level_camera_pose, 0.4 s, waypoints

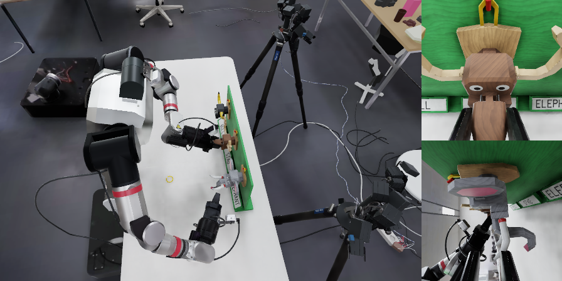R 21 1087 454, 29 3 96, -3 100 -2, 22. L 26 1089 744, 85 52 10, 13 -1 -99, 36. Camera 1285, 0 82 57, 100 0 0
R505772364529503596497600498022 L506772436585552510513499401036

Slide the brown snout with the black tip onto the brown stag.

R505772364528503596497600498022 L506774436584553510513499401000
